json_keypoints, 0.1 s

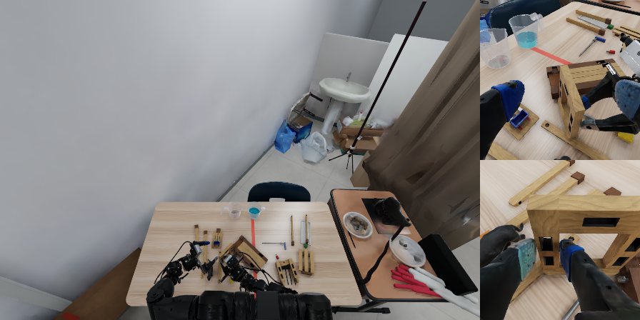R 277 175 74, 62 70 -35, 75 -66 1, 20. L 280 217 186, 56 -80 -21, -82 -57 1, 81. Camera -109 75 1221, 70 2 -71, 3 -100 1
{"right": {"points": [202.4, 90.9, 116.3, 262.5, 187.9, 73.8, 292.3, 161.3, 74.2]}, "left": {"points": [213.4, 313.3, 210.9, 238.8, 188.1, 185.8, 321.5, 245.5, 185.2]}}

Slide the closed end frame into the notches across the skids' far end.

{"right": {"points": [204.2, 89.7, 117.3, 271.6, 180.3, 75.7, 286.6, 167.0, 75.7]}, "left": {"points": [213.5, 313.3, 210.9, 238.8, 188.2, 185.8, 321.4, 245.3, 185.1]}}
